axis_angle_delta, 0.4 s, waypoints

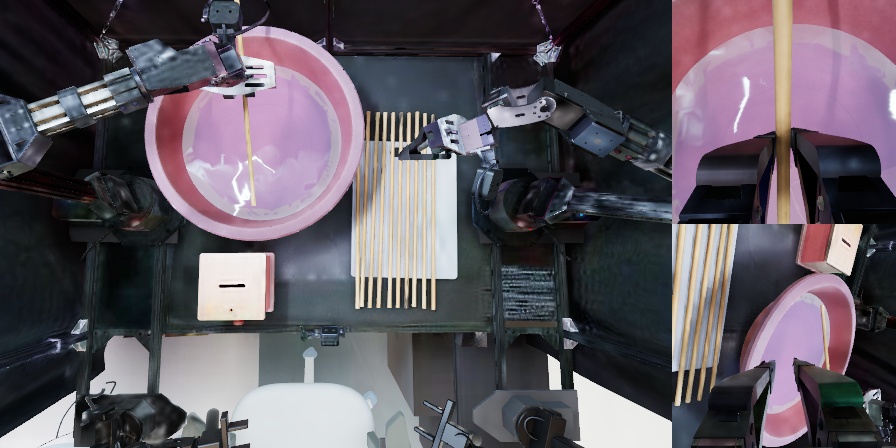R 55 -139 279, -16 68 -72, -19 69 70, 14. L 224 180 193, 33 3 -94, 3 -100 -2, 5. Camera -123 -1 862, 9 -2 -100, 0 -100 2

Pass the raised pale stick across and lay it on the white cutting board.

right position: 1.2 1.7 3.2; rotation: 0.89 0.41 0.21 5.6; gripper: 1.3
left position: 0.9 -1.3 -4.3; rotation: -0.08 -0.99 -0.14 11.7; gripper: 0.0
